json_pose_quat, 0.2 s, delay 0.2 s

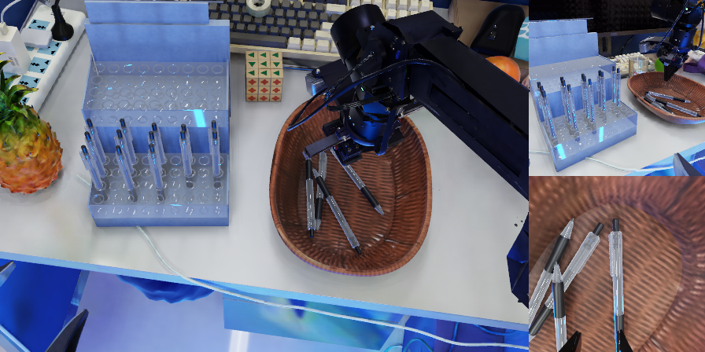R 453 -167 86, 21 1 -98, 40 -91 8, 21. L 216 185 185, 83 -55 -2, -55 -83 -1, 88. Camera -3 -1 724, 55 -5 -83, -4 -100 4
{"right": {"position": [0.453, -0.167, 0.086], "rotation": [0.018, 0.972, 0.208, 0.103], "gripper": 0.021}, "left": {"position": [0.216, 0.185, 0.185], "rotation": [0.201, 0.682, -0.208, 0.671], "gripper": 0.088}}

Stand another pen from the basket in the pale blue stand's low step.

{"right": {"position": [0.451, -0.182, 0.079], "rotation": [0.016, 0.973, 0.228, -0.008]}, "left": {"position": [0.216, 0.185, 0.186], "rotation": [0.201, 0.682, -0.209, 0.672]}}
